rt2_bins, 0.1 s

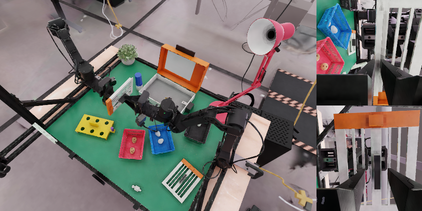R -80 22 268, -19 97 16, 1 -17 99, 30. L -86 80 221, -1 -98 -18, 0 -18 98, 7. Camera -389 -344 914, 46 31 -83, 55 -83 0

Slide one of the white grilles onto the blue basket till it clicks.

0 128 130 129 128 128 128 157 128 128 128 128 128 128 255
